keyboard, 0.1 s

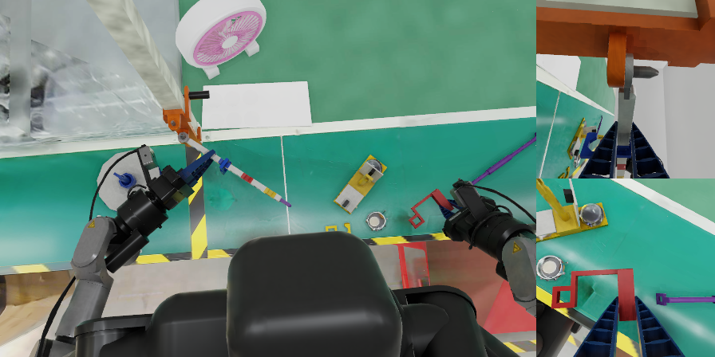R 421 1059 115, -24 87 44, 81 -7 58, 19. L -125 964 213, 73 1 69, -5 -100 7, 14. Camera 1147, 0 99 17, 100 0 0

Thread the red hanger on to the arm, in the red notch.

R> x19 L> d1 w1 q1 x14
